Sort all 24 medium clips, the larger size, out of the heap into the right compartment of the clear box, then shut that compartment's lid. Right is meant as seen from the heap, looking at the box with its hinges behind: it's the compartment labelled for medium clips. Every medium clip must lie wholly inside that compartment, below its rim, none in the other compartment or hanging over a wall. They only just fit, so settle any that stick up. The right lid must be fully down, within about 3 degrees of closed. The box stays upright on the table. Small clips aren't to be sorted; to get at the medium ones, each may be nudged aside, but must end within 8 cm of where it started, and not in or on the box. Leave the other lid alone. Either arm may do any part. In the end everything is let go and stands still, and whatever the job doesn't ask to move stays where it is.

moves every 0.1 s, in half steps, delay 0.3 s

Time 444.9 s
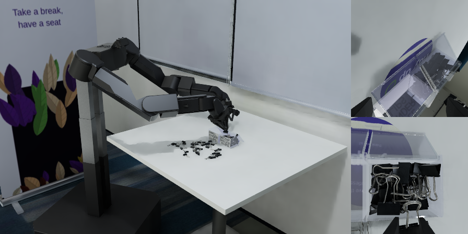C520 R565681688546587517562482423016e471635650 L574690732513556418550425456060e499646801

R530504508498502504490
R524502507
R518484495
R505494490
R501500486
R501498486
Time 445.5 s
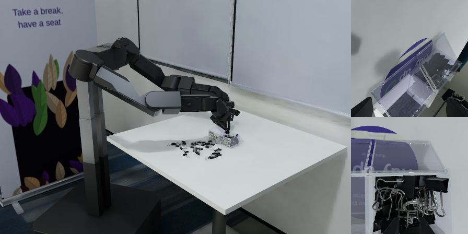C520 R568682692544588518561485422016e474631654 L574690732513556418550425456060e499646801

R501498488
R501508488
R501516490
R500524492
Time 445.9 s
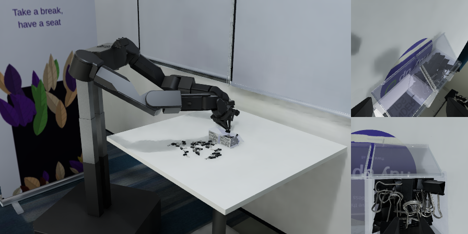C520 R568682692544588518561485423016e475631655 L574690732513556418550425456060e499646801

R500524496
R500522498
R500522502
R500516508
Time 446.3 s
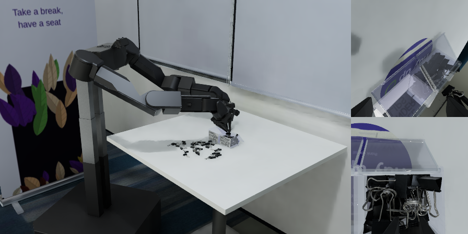C520 R568686689545588517561484422016e475631655 L574690732513556418550425456060e499646801

R501512510
R500502506500498500514
R502496506500498500520
R502492506500500498518e506486500
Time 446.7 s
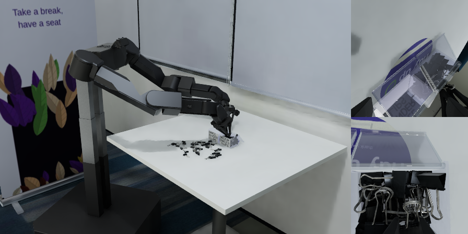C520 R568690688544588516561484422009e475630656 L574690732513556418550425456060e499646801

R502492506
R502484494492496498500
R502476494
R500466492
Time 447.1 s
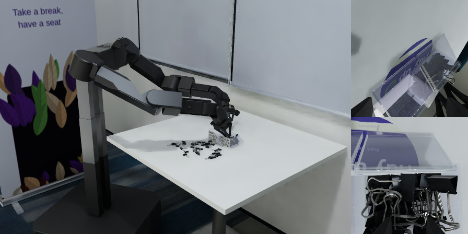C520 R568691690543589516562483423028e476630656 L574690732513556418550425456060e499646801

R494462494
R484464497498490496495
R472472500490478499495
R470488504484472499500
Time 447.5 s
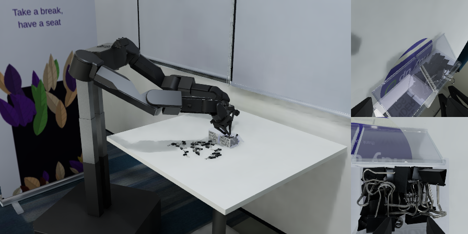C520 R567685687543589514562482423028e475629653 L574690732513556418550425456060e499646801

R472504510482470499500
R472510510480470501500
R472512506480470503500
R476508501480470503500e507470490
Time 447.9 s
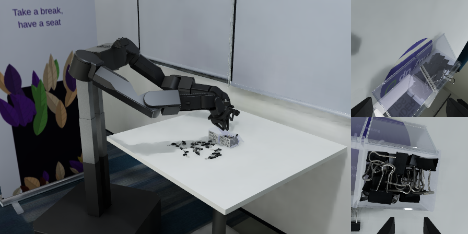C520 R563681686542590512574474438023e473629647 L574690732513556418550425456060e499646801

R478502499480470501500e509466489
R478502499480468503500
R474508503480468503500
R474510501480470505500
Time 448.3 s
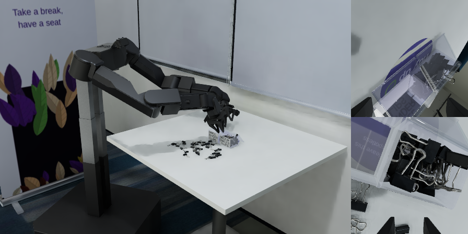C520 R558683686538592507586468460023e474626646 L574690732513556418550425456060e499646801

R472508506482468505500
R478506499482470503500
R476506501482468505500
R474508501482468507500
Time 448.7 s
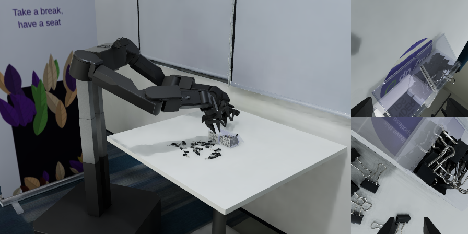C520 R553685686534594502593466487023e475621645 L574690732513556418550425456060e499646801

R474508503482468507500
R474508505482468507500
R472508510482468507500
R472510510484466509500
